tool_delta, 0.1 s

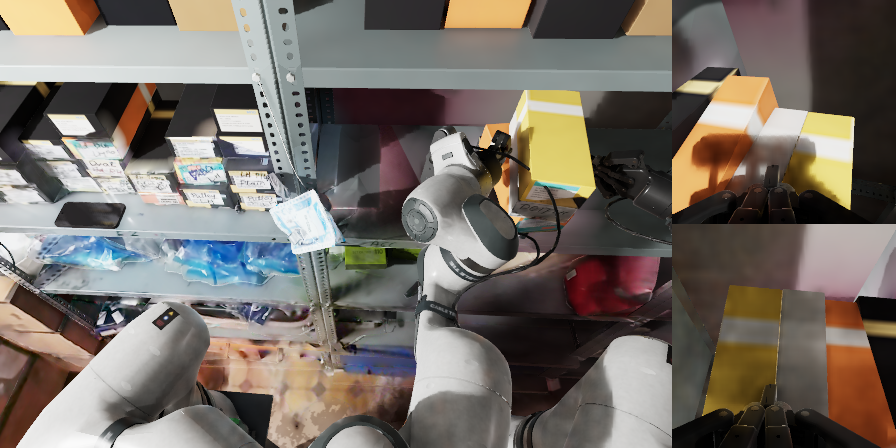R 480 622 568, -72 3 69, 8 100 3, 0. L 330 625 596, 63 32 71, 17 -95 28, 0. Camera 806, -2 83 56, 100 3 0

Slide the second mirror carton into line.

R493517509497507500500 L496483509503502499499
